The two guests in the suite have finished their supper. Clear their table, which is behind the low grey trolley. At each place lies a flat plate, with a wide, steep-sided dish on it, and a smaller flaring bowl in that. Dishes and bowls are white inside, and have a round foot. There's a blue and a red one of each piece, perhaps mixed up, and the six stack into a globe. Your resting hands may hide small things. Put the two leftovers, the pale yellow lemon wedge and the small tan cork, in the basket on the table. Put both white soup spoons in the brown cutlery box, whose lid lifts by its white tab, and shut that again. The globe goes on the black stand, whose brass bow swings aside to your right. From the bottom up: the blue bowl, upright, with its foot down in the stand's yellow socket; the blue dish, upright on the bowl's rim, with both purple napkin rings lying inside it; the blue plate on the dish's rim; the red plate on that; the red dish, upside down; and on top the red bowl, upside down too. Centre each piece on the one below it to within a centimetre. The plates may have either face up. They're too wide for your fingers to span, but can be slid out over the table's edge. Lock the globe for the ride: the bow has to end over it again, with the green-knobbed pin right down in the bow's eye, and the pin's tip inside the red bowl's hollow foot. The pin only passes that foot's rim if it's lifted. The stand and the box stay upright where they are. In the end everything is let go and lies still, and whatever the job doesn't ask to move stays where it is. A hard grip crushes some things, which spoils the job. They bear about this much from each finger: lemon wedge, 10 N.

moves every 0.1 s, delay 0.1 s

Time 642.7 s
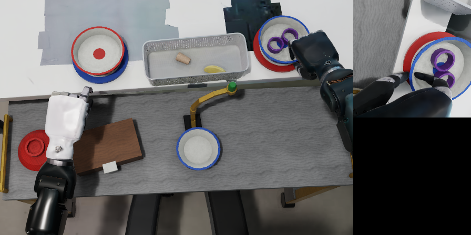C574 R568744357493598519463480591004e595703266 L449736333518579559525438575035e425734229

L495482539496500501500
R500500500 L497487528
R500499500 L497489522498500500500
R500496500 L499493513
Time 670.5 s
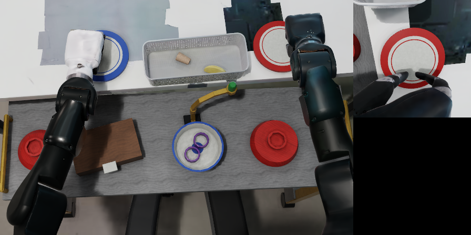C574 R565740368501599513496487599011e574701277 L452749363503599515514484598012e434713267

L498503499
L498503498
L499502496
L499502494
L502502488
L503503484
L505502481
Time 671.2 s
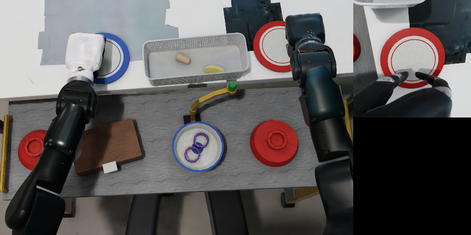C574 R565740368501599513496487599011e574701277 L453749359504599515514485598012e432715264

L505502480
L503502487
L502502488e504513488
L502502487e506514487
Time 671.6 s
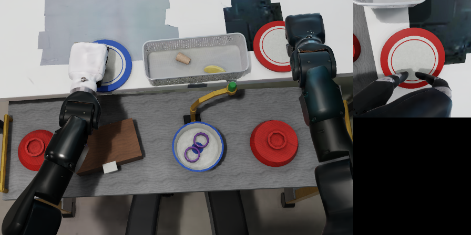C574 R565740368501599513496487599011e574701277 L455749354503599515513485598012e430719260

L504503487
L502503492
L502503493
L502503491
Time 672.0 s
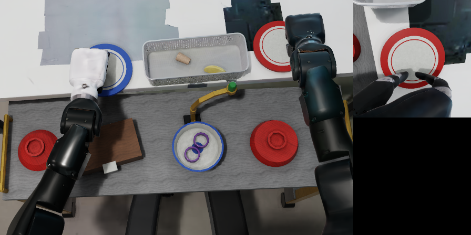C574 R565740368501599513496487599011e574701277 L456749351503599515513484598012e432722256

L502503490e508511490
L501503491e510511489
L502503492
L501502493
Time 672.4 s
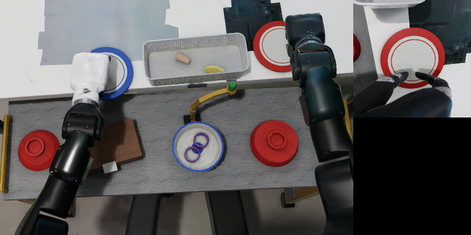C574 R565740368501599513496487599011e574701277 L456749348503599516513484598012e433725254

L501502496
L500503498
L499503498
L499502498
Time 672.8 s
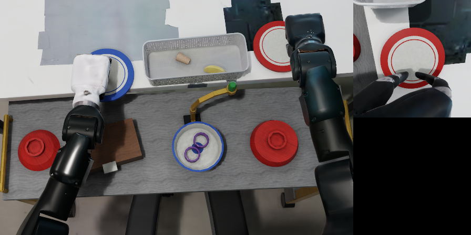C574 R565740368501599513496487599011e574701277 L457749347503599515514484598012e433725253

L500500500
hold
hold
hold
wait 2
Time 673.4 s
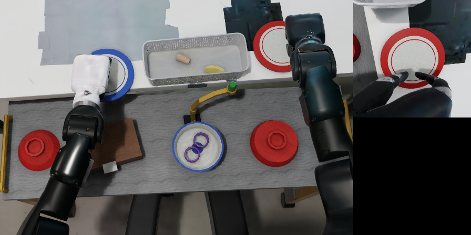C574 R565740368501599513496487599011e574701277 L457749347503599515513485598012e433725253

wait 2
R500501501 L500499500
R500502501 L500498500
R498505502 L500492500
R496509504 L500486500
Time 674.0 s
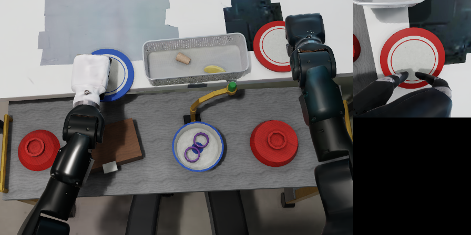C574 R565741368501599513496487599011e573701277 L457749347503599513513487598012e433725253

R496515504 L495480499503502500500e498502496
R495518503 L492474498506503500500e493502494
R496517501 L480474491507505501500
R496515500 L471478484508508502500
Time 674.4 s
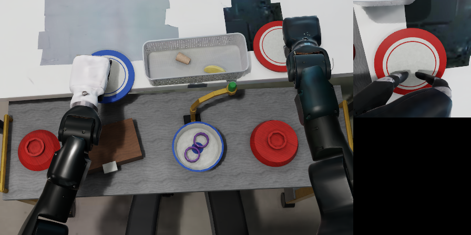C574 R564747369501599514497487599011e570701278 L454744342503599515521485597012e427726248

R497511500 L457482477507510504519
R497510500 L452484472506511506519
R497508500 L447488469503511508534
R497506499 L445492467501511508527
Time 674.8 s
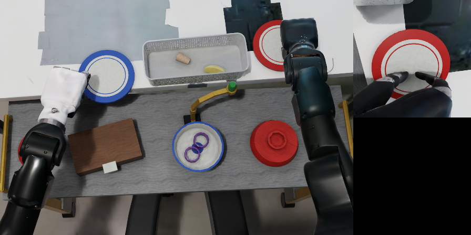C574 R564749370501599515497485599011e569700279 L440742331498599516536486592036e413723239

R498505498 L446500467497509507529
R498505497 L448506468494507506518
R498505497 L456511473493505503511e461470480
R498505498 L460514477492503501500e466469485
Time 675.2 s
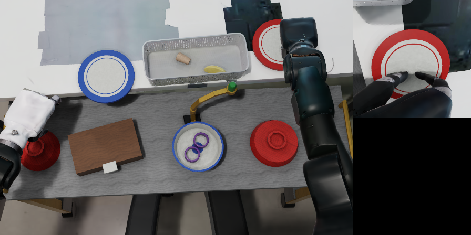C574 R564749371501599515496485599011e568700279 L421747317494600506546497589065e397716228

R498505498 L468513482493502500500
R499504497 L476511487494501498500
R499504497 L485507493497500497500
R500504497 L489504496498499498500e488483501
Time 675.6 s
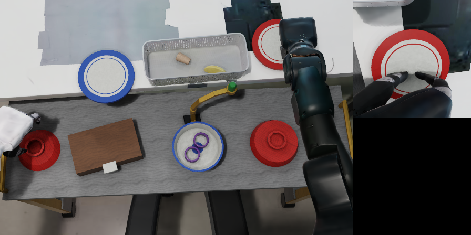C574 R563749371501599516496484599011e568700279 L411755309497600493547508588065e389708224

R500504498 L494499500e487480503
R500503498 L495494503
R500503498 L500490507504501499500
R500503498 L502490507504501499500
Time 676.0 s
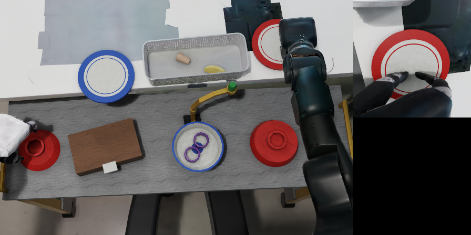C574 R563749371501599516496484599011e568700279 L408757308497600491547510588065e387705224

R500503498 L502491507503501499500
R500503498 L503490507503501499500
R500503498 L503490506503500500500
R500503498 L502493505
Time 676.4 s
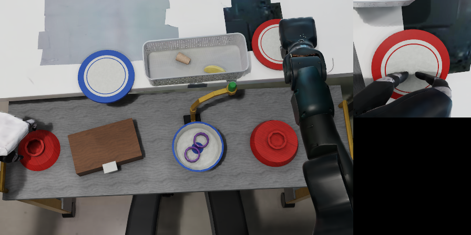C574 R563749371501599516496484599011e568700279 L409756308497600491547509588065e387705225

R500503498 L501496502
R500503498 L500498502
R500503498
R500503498
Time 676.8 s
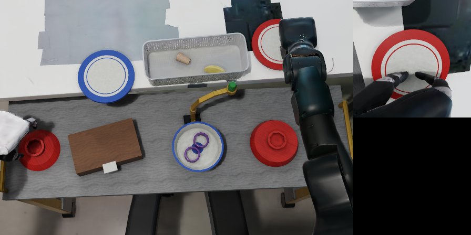C574 R563749371501599516496484599011e568700279 L409755309497600492547508588065e387705225

R500503498
R500503498
R500503498
R500503498
R500503498
R500503498
R500503496
R501502494
R503503488
R506503484
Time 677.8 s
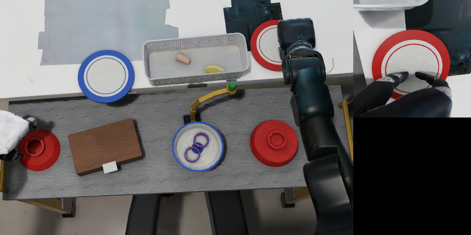C574 R562749369500599515494485599011e570703277 L409755309497600492547508588065e387705225

R509504481
R510504480
R510505486
R509506487
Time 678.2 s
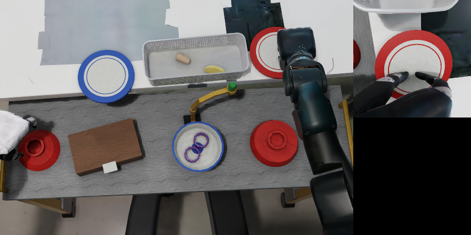C574 R562749363499599516494484599011e574709272 L409755309497600492547508588065e387705225

R510505486
R509506486
R509506489e499512490
R508506490e497511490
